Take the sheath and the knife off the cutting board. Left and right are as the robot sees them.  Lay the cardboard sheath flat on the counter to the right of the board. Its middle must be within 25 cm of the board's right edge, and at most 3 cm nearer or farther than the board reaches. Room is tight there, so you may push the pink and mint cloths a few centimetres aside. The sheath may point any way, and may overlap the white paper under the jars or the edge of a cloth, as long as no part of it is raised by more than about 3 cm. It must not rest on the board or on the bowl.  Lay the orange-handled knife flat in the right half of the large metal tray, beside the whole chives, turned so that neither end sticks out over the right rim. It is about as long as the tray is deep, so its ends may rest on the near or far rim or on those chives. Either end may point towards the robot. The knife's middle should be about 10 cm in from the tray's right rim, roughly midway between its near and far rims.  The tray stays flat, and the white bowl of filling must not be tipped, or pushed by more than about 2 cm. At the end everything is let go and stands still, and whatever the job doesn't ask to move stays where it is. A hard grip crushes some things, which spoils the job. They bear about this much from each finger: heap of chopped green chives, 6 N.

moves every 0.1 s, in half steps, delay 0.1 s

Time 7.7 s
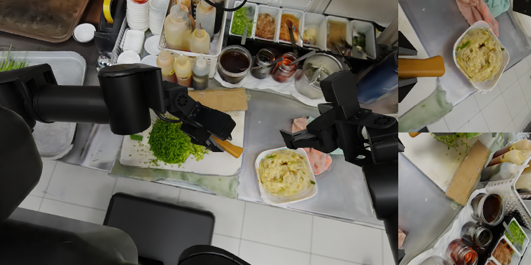C572 R557643302466579552584500554106e569589192 L515661293558578475446513417029e402619298

R500500500500500500495 L421496532500472498490
L395494542500464498490
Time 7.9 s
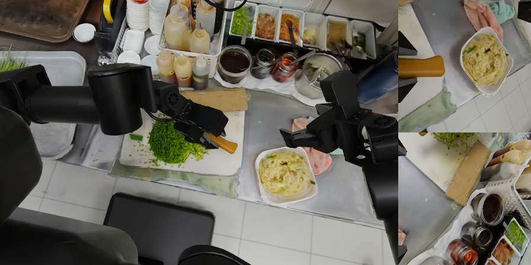C572 R557643302466579552584500554101e569589192 L510660295560578480453514413029e397620298

L380496548498460498490
L378496548497458497490
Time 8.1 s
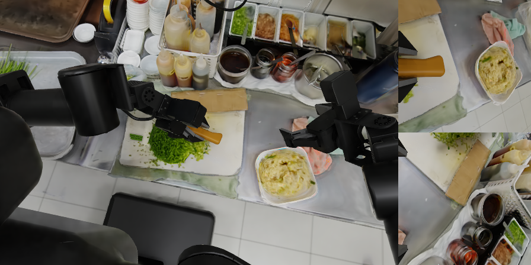C572 R557643302466579552584500554100e569589192 L499659301563577489465515407029e386623295

L376496549497456497490
L375498547498456498490
